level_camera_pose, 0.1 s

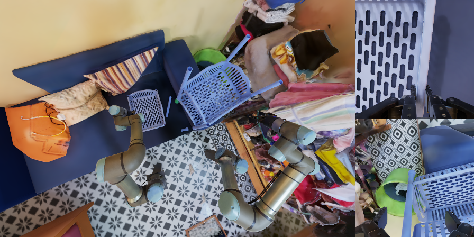R 604 755 148, -11 87 49, -97 1 -24, 88. L -307 1259 212, 18 98 6, -92 19 -33, 15. Camera 1334, 12 98 14, 99 -12 0
R651689287489587549403501476088 L423815303518598506408519467015

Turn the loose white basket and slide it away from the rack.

L420815292517598510416519449016
